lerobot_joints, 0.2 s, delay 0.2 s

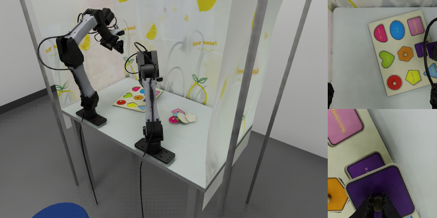R joints 45 125 104 -58 8 58, 345 84 75, 23 3 -97, -24 -97 -8, 10. L joints 11 76 100 -84 7 11, 274 267 325, 49 -1 -87, -3 -100 0, 94. Camera -633 -763 787, 67 51 -54, 60 -80 0
{"right_j1.pos": 45.1, "right_j2.pos": 125.2, "right_j3.pos": 104.5, "right_j4.pos": -58.3, "right_j5.pos": 8.1, "right_j6.pos": 58.1, "right_grip.pos": 11, "left_j1.pos": 11.5, "left_j2.pos": 76.2, "left_j3.pos": 99.6, "left_j4.pos": -84.1, "left_j5.pos": 6.7, "left_j6.pos": 11.1, "left_grip.pos": 100}

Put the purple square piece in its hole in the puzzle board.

{"right_j1.pos": 46.4, "right_j2.pos": 134.0, "right_j3.pos": 117.1, "right_j4.pos": -64.2, "right_j5.pos": 5.7, "right_j6.pos": 56.0, "right_grip.pos": 0, "left_j1.pos": 11.5, "left_j2.pos": 76.2, "left_j3.pos": 99.6, "left_j4.pos": -84.1, "left_j5.pos": 6.7, "left_j6.pos": 11.1, "left_grip.pos": 100}
